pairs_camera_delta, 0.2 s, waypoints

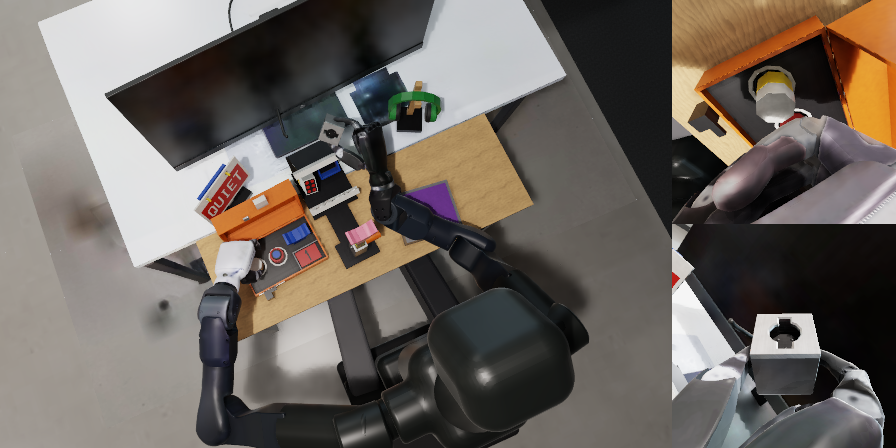R -6 -212 1265, -87 -48 13, 34 -77 -55, 45, tips 17 87 173, 17 147 187, 0 92 117, -19 97 120, -36 104 117. L -188 88 1361, 37 11 92, -7 -99 14, 47, tips -4 87 165, -3 151 177, 10 97 113, 24 100 112, 41 104 109. Camera 1456, 0 -20 -98

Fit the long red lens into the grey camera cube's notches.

R: position x=+0 y=+0 z=+0 rotation rx=-0.1 ry=+0.0 rz=+0.0 grip=-45 thumb thumb_x=+0 thumb_y=-1 thumb_z=+0 index index_x=+0 index_y=+0 index_z=+0 middle middle_x=+0 middle_y=+0 middle_z=+0 | L: position x=+12 y=-6 z=+7 rotation rx=+0.0 ry=-1.4 rz=+0.3 grip=+7 thumb thumb_x=+0 thumb_y=+1 thumb_z=+0 little little_x=+0 little_y=+0 little_z=+0
